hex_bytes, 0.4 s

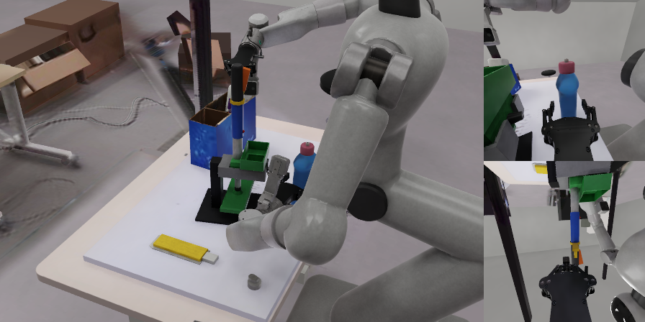R -20 576 1305, -27 17 -95, 96 0 -28, 0. L 156 843 1213, 53 3 85, 85 0 -53, 70. Camera 935, 0 54 84, 100 0 0

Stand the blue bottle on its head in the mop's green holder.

800800800800800800FFF7F280888A7C3842809008
